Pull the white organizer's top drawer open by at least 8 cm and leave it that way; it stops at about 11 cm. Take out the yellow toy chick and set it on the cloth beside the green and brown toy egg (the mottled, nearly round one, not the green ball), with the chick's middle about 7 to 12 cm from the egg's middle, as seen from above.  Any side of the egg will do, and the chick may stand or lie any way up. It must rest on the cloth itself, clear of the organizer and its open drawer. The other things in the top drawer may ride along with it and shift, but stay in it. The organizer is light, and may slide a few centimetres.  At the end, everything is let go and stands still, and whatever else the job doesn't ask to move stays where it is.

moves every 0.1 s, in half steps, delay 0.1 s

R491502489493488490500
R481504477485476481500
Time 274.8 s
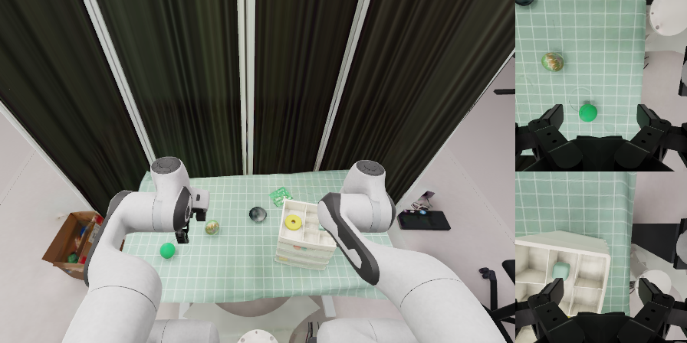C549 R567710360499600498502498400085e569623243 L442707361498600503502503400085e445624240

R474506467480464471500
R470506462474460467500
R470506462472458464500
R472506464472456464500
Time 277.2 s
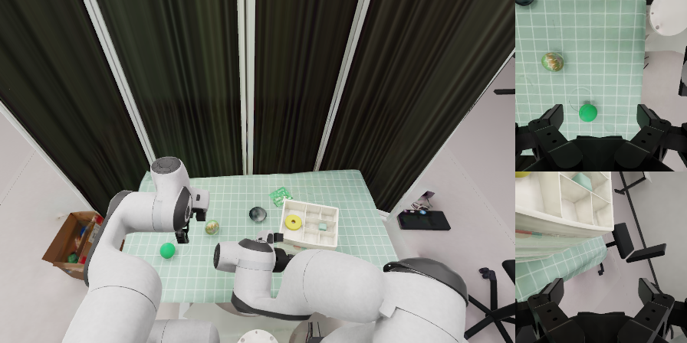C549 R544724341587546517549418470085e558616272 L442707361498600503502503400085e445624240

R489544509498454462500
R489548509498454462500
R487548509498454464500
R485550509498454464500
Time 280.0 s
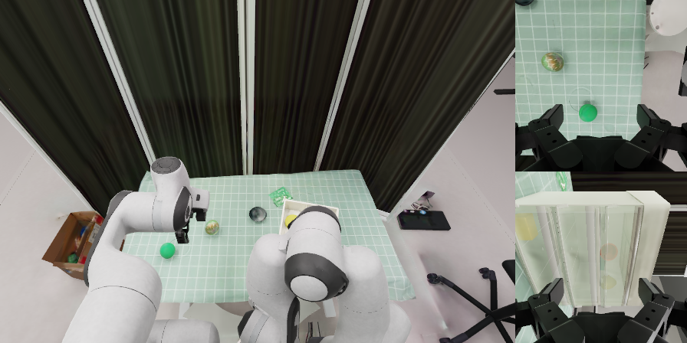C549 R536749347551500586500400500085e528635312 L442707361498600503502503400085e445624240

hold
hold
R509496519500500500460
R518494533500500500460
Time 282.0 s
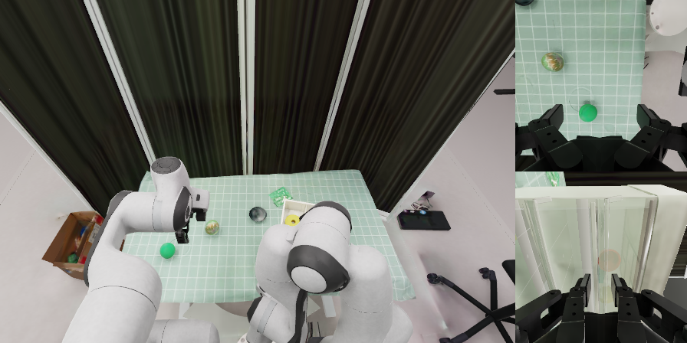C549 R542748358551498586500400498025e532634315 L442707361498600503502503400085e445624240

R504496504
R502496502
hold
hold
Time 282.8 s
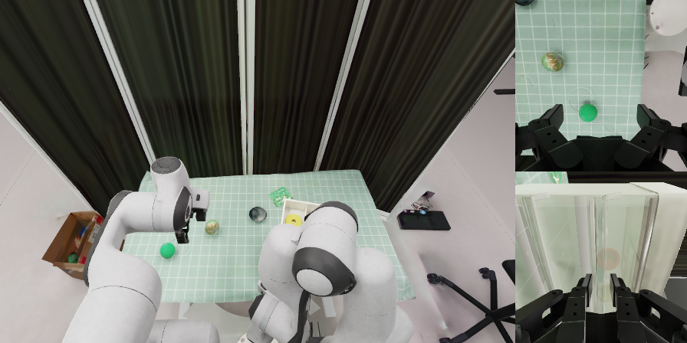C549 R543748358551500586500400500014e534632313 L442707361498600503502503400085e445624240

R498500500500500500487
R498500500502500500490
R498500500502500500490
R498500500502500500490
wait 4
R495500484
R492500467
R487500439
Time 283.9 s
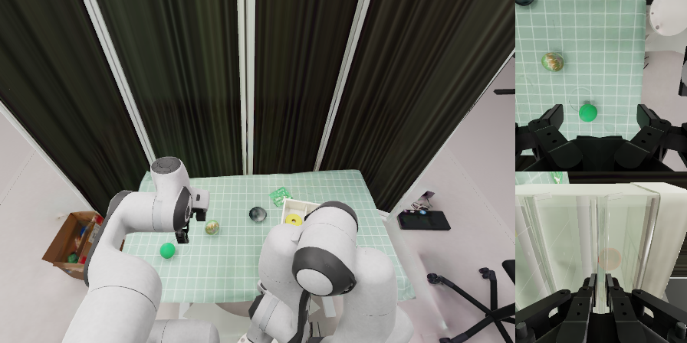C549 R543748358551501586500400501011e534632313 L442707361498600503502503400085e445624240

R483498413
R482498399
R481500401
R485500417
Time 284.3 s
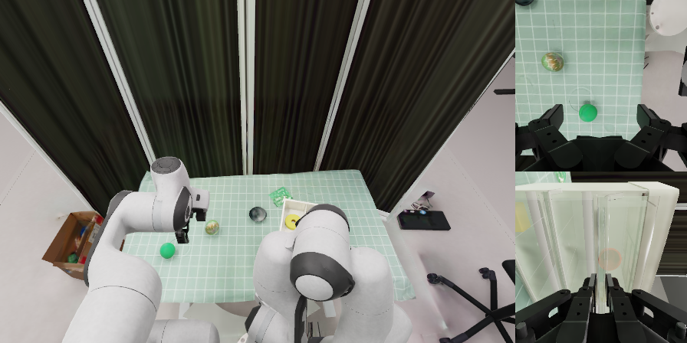C549 R540748346551501586500400501011e530633311 L442707361498600503502503400085e445624240

R488500431
R491500441
R493500450
R494500456
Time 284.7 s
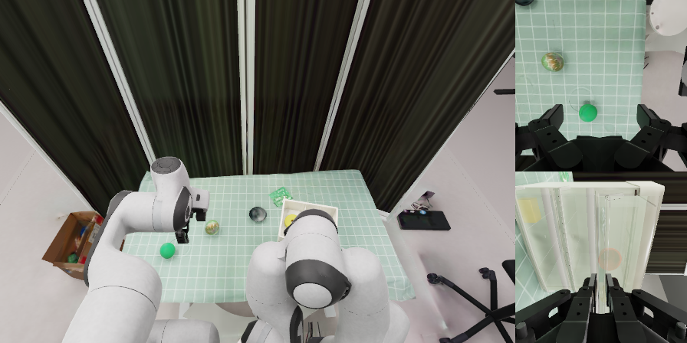C549 R538748338550501586500400501011e526634309 L442707361498600503502503400085e445624240

R496500462
R496500464
R496500466
R496500466
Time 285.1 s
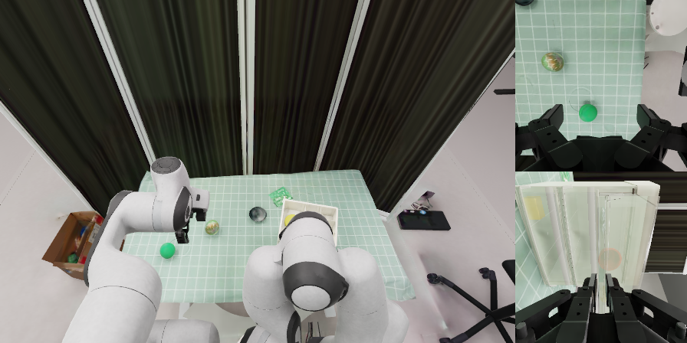C549 R538748335551501586500400501011e525635308 L442707361498600503502503400085e445624240

R496500466
R498500470
R499500476
R501500480
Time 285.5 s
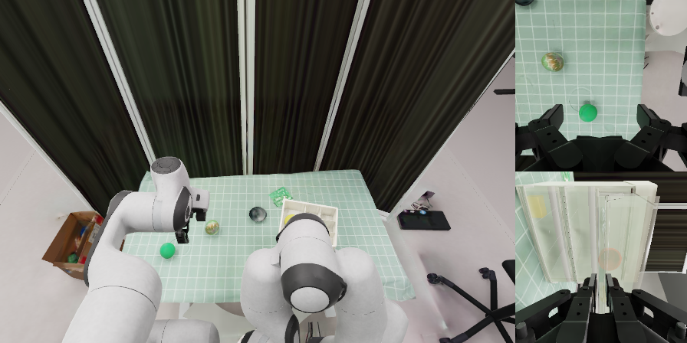C549 R537748332551501586500400501011e524636307 L442707361498600503502503400085e445624240

R501500484
R501500484
R501500486
R503500490
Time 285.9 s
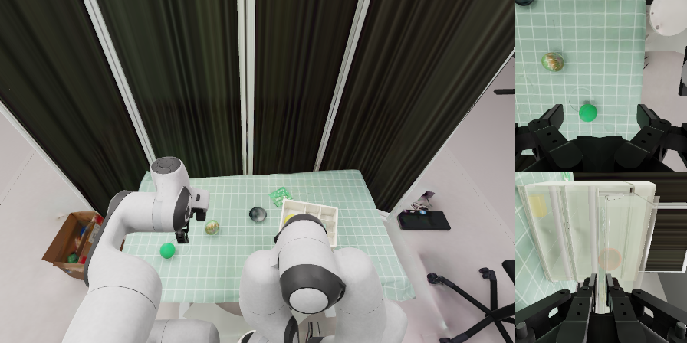C549 R537748331551500586500400500011e523636307 L442707361498600503502503400085e445624240

R504500496
R504500500
R504500500
R504500500
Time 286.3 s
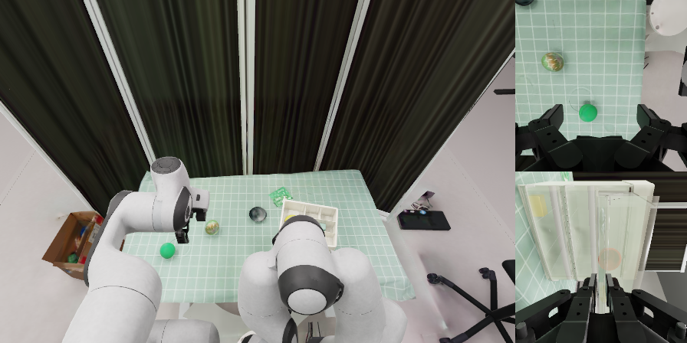C549 R537748330551500586500400500011e522637307 L442707361498600503502503400085e445624240

R504500500500502500528
R504500500500502500528
R504500502500502500527
R500500504498500500518
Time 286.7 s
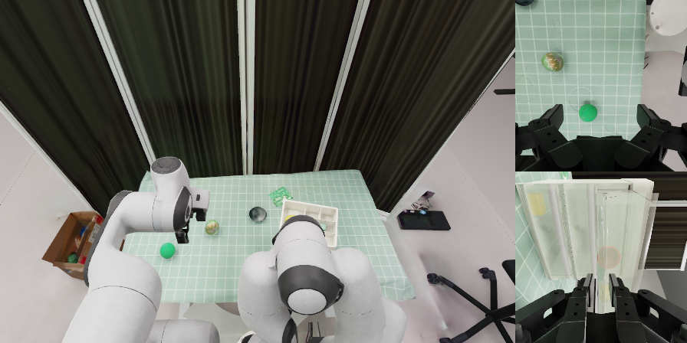C549 R537748330552500586500400499028e522637307 L442707361498600503502503400085e445624240

R500502504498498500510
R500502504
R500502504
R500502504
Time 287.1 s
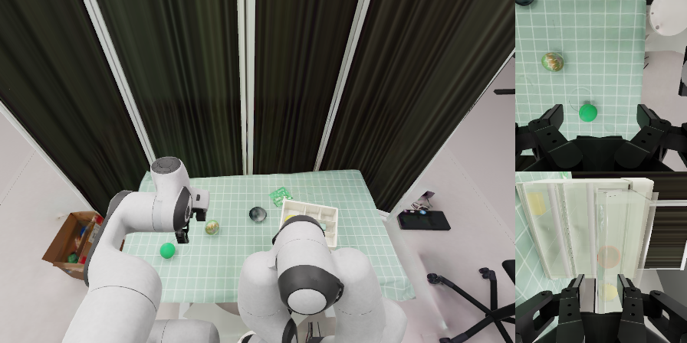C549 R537748330552500586500400499038e522637307 L442707361498600503502503400085e445624240

R500502504
R500502504
R500502504
R500502504
R500502504
R497488476496510502500
R499476448496522504500
R498468432496528504500
R513452447486536501500
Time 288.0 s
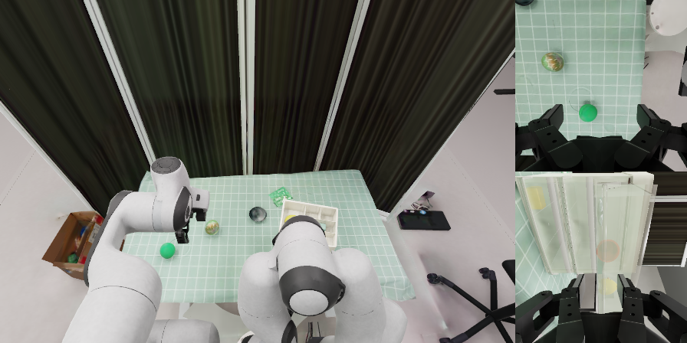C549 R539747325557501582501400500038e524634305 L442707361498600503502503400085e445624240

R534442468478542497500
R557432487472548494500
R572424500470550494500
R580420504470548494500
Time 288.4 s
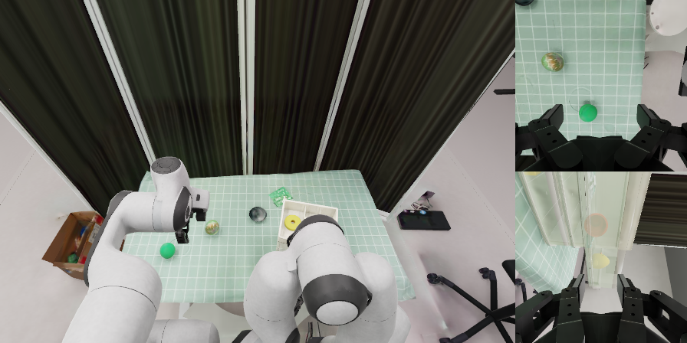C549 R544741321574509567499401514038e535626296 L442707361498600503502503400085e445624240

R580418504472546494500
R580418504472544494500
R578420504472542494500
R570432508470544496500
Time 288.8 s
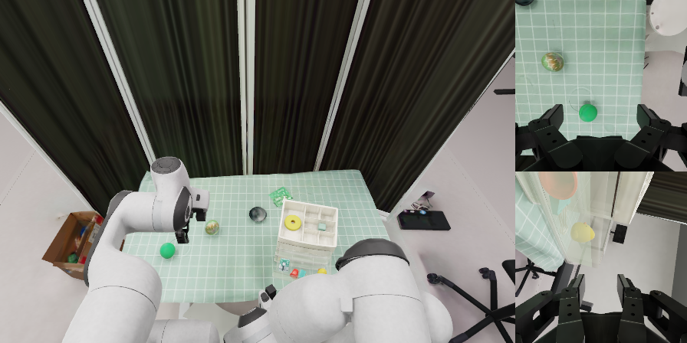C549 R555730322588512546498404529038e551618276 L442707361498600503502503400085e445624240

R561444511470548498500
R543464512469540510500
R529478512469534520500
R512490509470522534500
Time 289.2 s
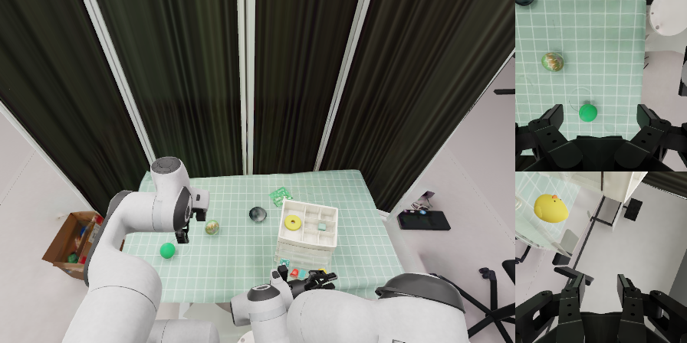C549 R564723326595518526506409542038e560618262 L442707361498600503502503400085e445624240

R500494508472512545500
R493496510475506553500
R491496510477502555500
R491500510479500557500
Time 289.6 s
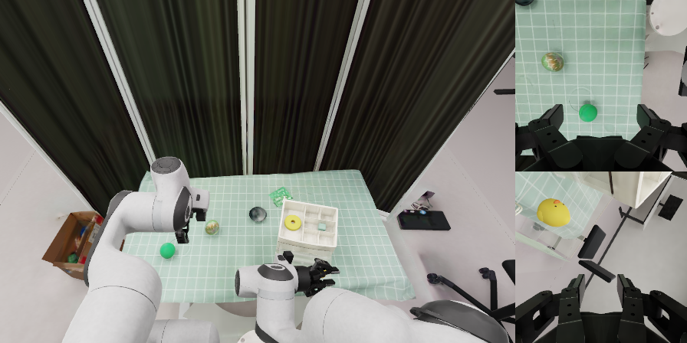C549 R563722330590541516528420553038e568620252 L442707361498600503502503400085e445624240

R489504509477500557500
R487510511477500559500
R483512511477500559500
R479516513477500557500
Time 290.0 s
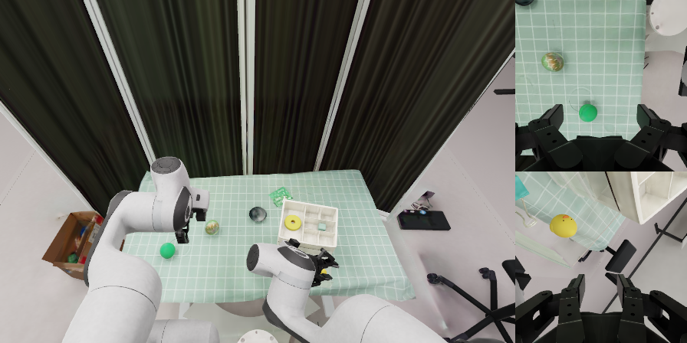C549 R563723334575566510548436560038e578624243 L442707361498600503502503400085e445624240

R475516515477500557500
R475518517475502557500
R473516517475502557500
R479510511482502541500
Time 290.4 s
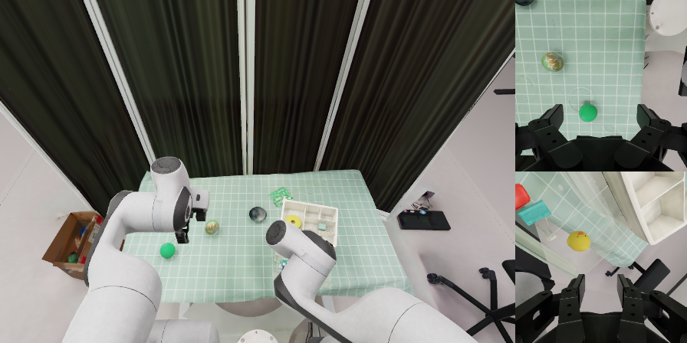C549 R560725337557582503561455566038e583626241 L442707361498600503502503400085e445624240

R479506513482502537500e517496517
R477504513484502535500e515492521
R475504513482502535500
R478502507487502525500
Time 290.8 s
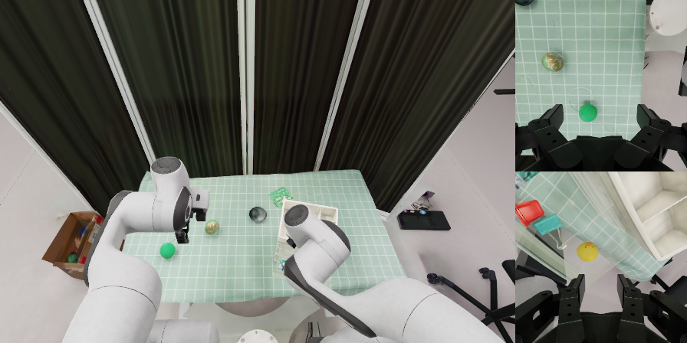C549 R559726340541591497568472568038e586626242 L442707361498600503502503400085e445624240

R476502507487502525500
R473504509485502525500
R473504513482502529500
R475504515482502529500
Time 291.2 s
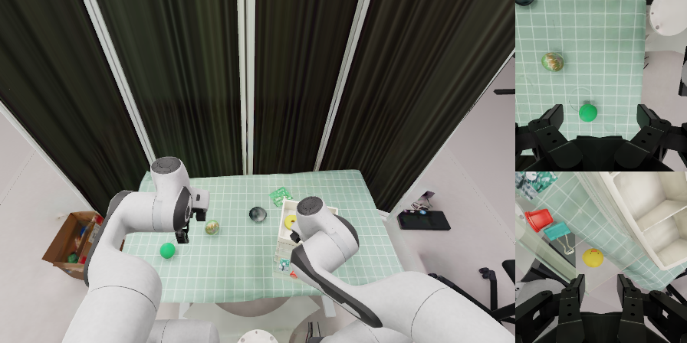C549 R558727341528596492571485569038e587626243 L442707361498600503502503400085e445624240

R477502511487502521500
R482502507489500513500
R482500501492500508500
R482500499494500506500
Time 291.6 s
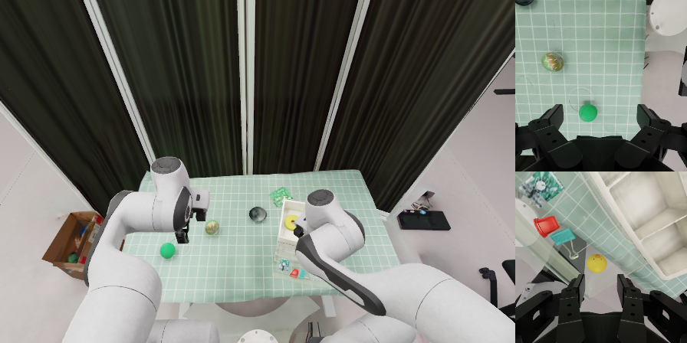C549 R557727343521597489572493569038e588625245 L442707361498600503502503400085e445624240

R482500499494500504500
R482500499494500504500
R486500501494500502500
R490500501
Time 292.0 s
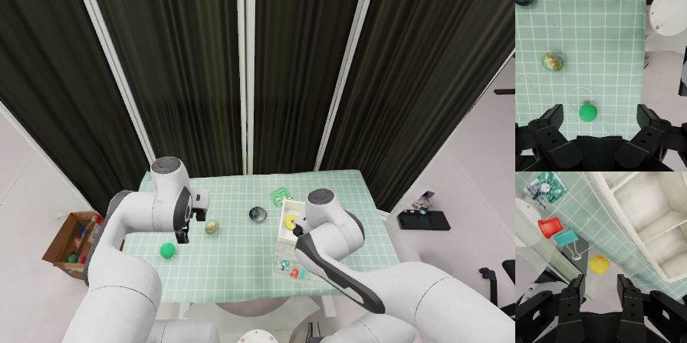C549 R556727343519597487572495569038e588624246 L442707361498600503502503400085e445624240

R494500500
hold
hold
R502498496
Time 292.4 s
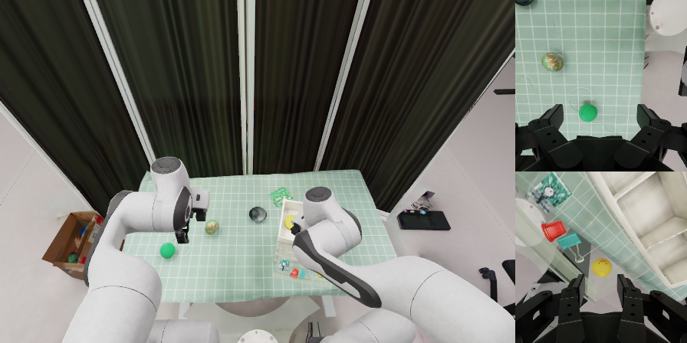C549 R555727343519597486572496569038e587623248 L442707361498600503502503400085e445624240

R502496496
R502496496
R502496496
R502496496
R502498496
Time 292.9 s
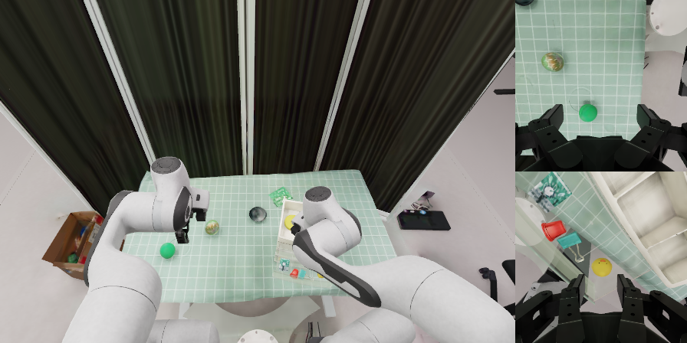C549 R555727343519597485572496569038e587623249 L442707361498600503502503400085e445624240

hold
hold
R508524492504490504500
R517546489506480508500
R519554489508480508500
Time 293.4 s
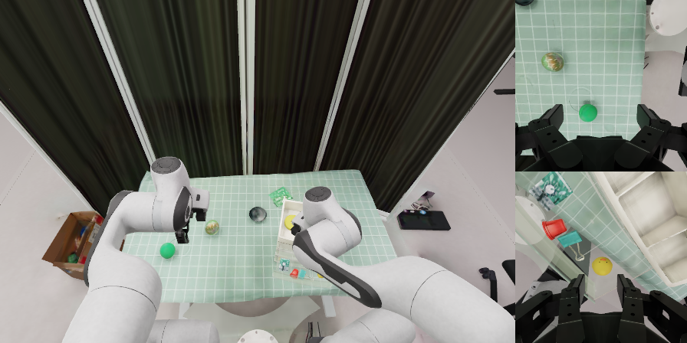C549 R555728342519597485571497571038e587623248 L442707361498600503502503400085e445624240

R521560491508486506500
R520556497508490504500
R518552501508494502500
R518546505506496502500
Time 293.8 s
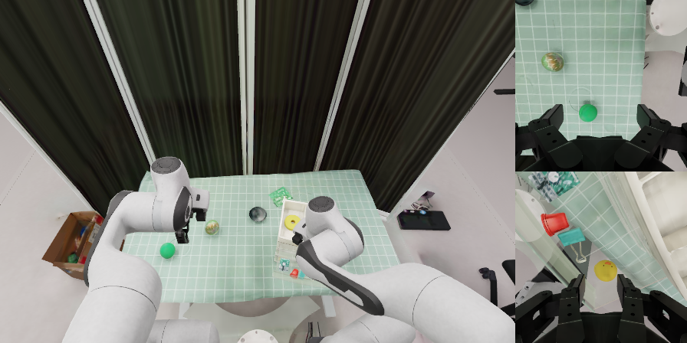C549 R556735340517598487566498575038e588624247 L442707361498600503502503400085e445624240

R518536507506498502500
R518532509
R518532509
R518534509
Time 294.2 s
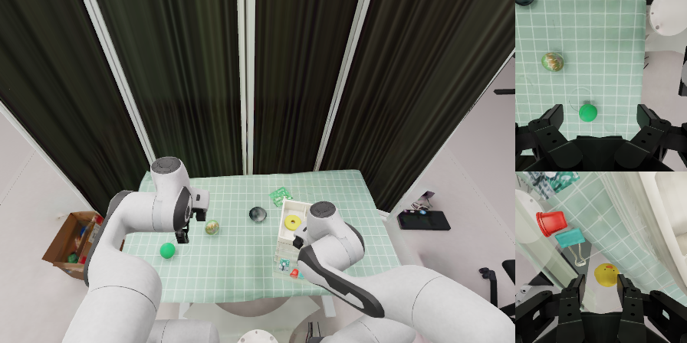C549 R557738339516598488566498575038e588624247 L442707361498600503502503400085e445624240

R518536509
R518536509
R518532509e501492522
R516526509e501492520
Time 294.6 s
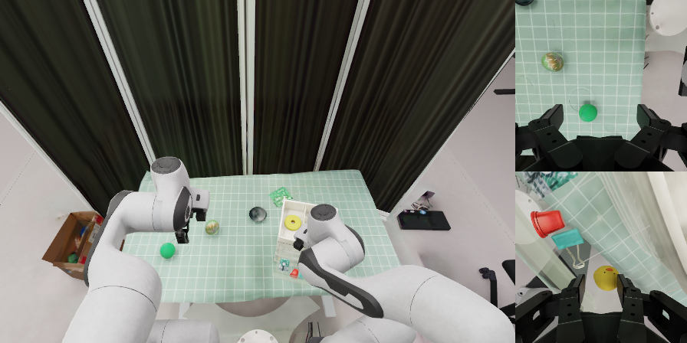C549 R557741339516598489566498575038e588624247 L442707361498600503502503400085e445624240

R512522509
R508518508
R506516508
R506516508
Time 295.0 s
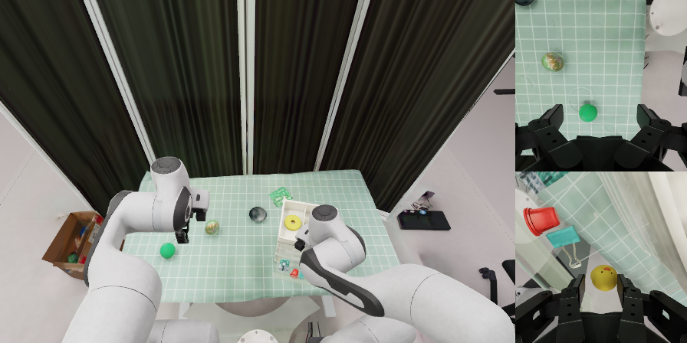C549 R559742339516598489566498575038e588623248 L442707361498600503502503400085e445624240

R504514506
R502510502
R500506502
hold
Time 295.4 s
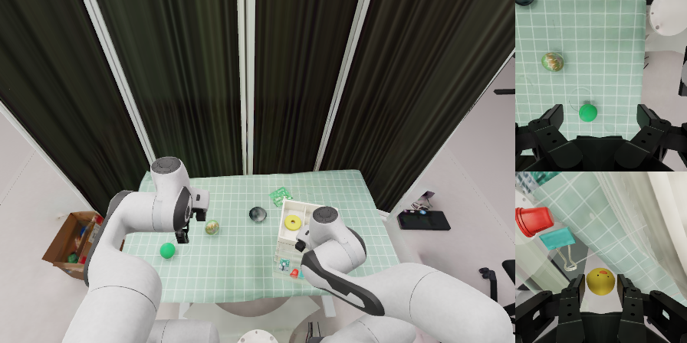C549 R559744340516598490565497576038e588623249 L442707361498600503502503400085e445624240

hold
hold
hold
hold
R500498500500500498462
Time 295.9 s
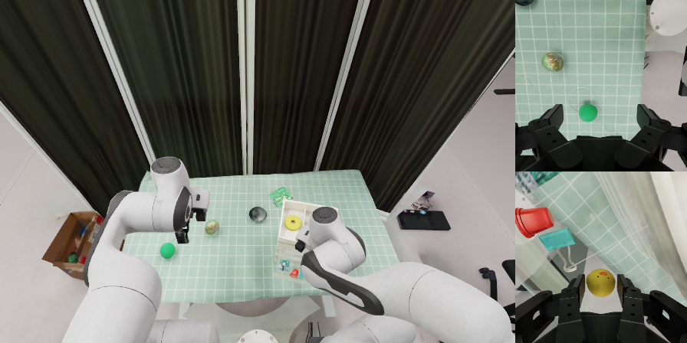C549 R559744340516598490565497576038e588623250 L442707361498600503502503400085e445624240

R500498500500500498462
R500498500500500498465
R500498500500500500470
R500498500500500500470
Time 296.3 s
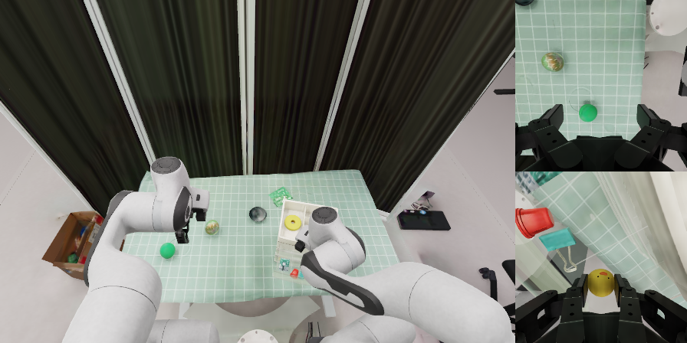C549 R559744340517598490565497576031e588623250 L442707361498600503502503400085e445624240

R500498500500500500470
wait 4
R494458504
R488420507
R484384507
R480364505
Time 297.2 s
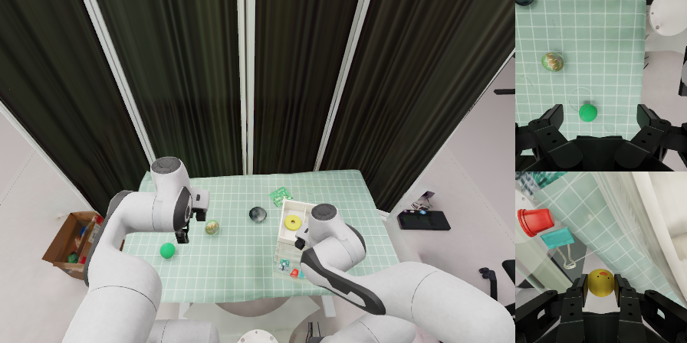C549 R559739341518598490564496576031e589624248 L442707361498600503502503400085e445624240

R482398497
R484438491
R489476485
R491496483494500502490
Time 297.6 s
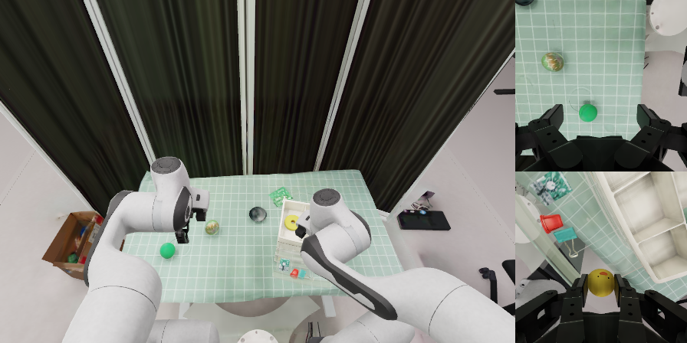C549 R558724344518598493565494576031e593627243 L442707361498600503502503400085e445624240

R491500485494500502490
R491500485494500502490
R493500490
R496500494
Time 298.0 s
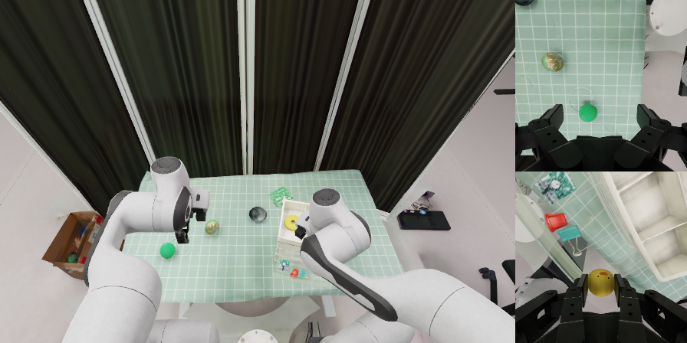C549 R557724342517598491565496576031e593627243 L442707361498600503502503400085e445624240

hold
hold
hold
hold
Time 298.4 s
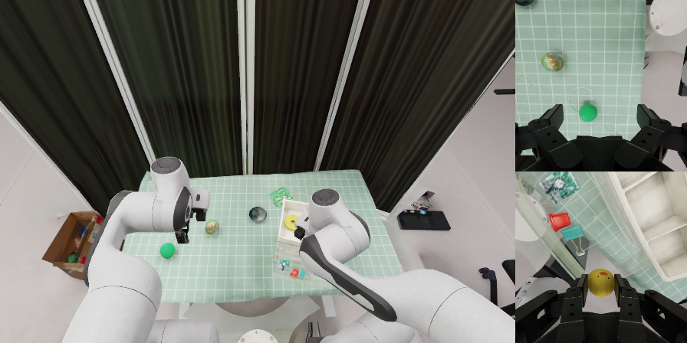C549 R556724341517598490565496576031e593627243 L442707361498600503502503400085e445624240

hold
hold
hold
hold
hold
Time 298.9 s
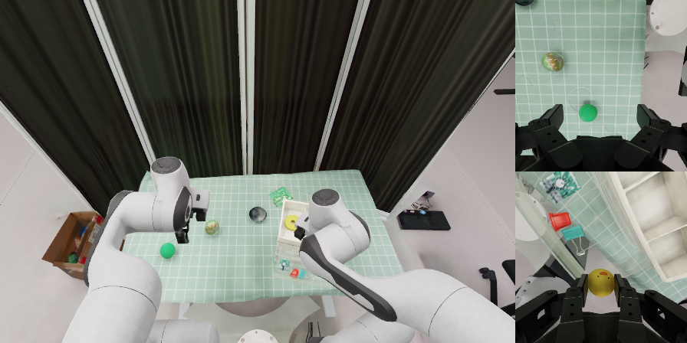C549 R556724342517598490565497576031e592627243 L442707361498600503502503400085e445624240

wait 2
R474496507 L480500499500492500500
R443494509 L458500498500486500500
R415490513 L438500495500478500500
R425494514 L444500495500482500500
R419496516 L442500493500480502500
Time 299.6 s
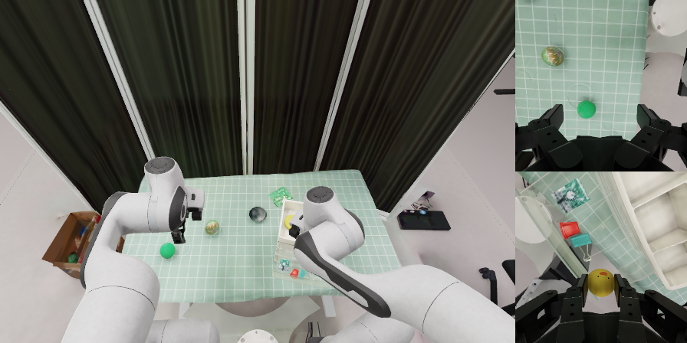C549 R549722342516598489564498577031e590625246 L436707360499600503508503400085e446624240

R413498519 L440500491500478502500
R401496521504504500490 L433500488500476502500
R419498518504504500490 L444500491500480502500
R417500519504506498490 L443500487500480502500
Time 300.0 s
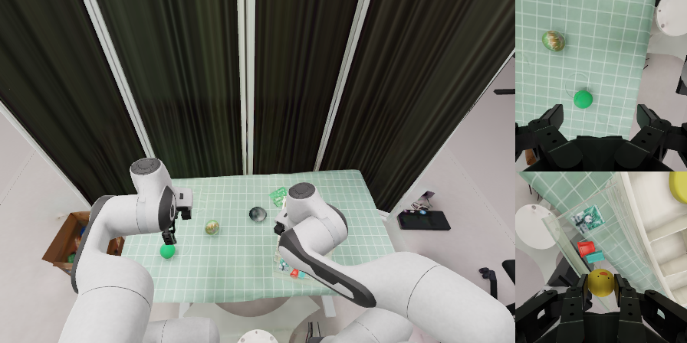C549 R539721343517598489563498578031e587622252 L429707359499600503516503401085e447624240

R413500521504506498490 L441500485500478502500
R401500525504506500490 L435500482500474502500
R419500522504506500490 L447498485500480502500
R418508528504506498490 L447498483500478502500
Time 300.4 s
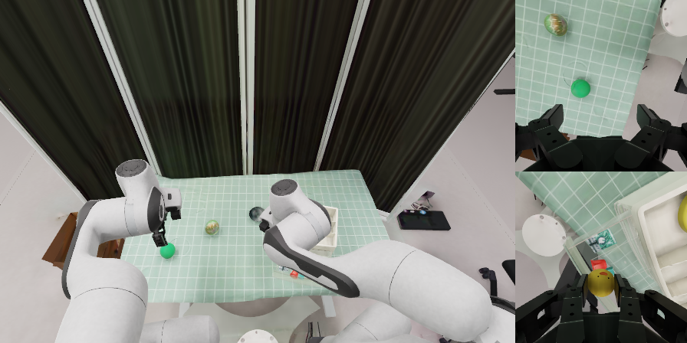C549 R526720346517598489563498578031e582618261 L420707357499600502526503404085e449624241

R414514533504506498490 L443498479500478504500
R404518537504506500490 L435498476500474504500
R422516530504506500490 L449498479500480502500
R424524538504506498490 L467498486500486502500
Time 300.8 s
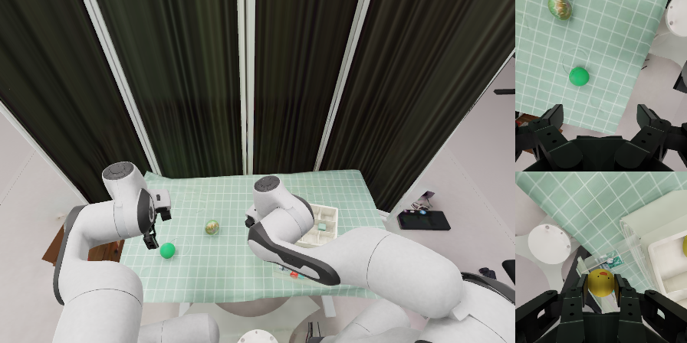C549 R517721349517598489563498578031e577616268 L414707355498600502534502406085e450624241

R423530544504506498490 L482496493500492502500
R415534551504506500490 L490496495
R430530542504506500490 L492496496
R431536546504506500490 L492496496
